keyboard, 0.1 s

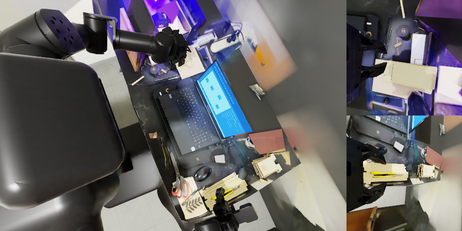R 259 850 -200, 40 89 21, 46 1 -89, 69. L 17 887 510, -3 100 6, 87 -1 49, 33. Camera 944, 0 97 23, 100 0 0

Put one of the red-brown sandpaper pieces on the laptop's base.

R> r4 L> a3 f1 q1 x1
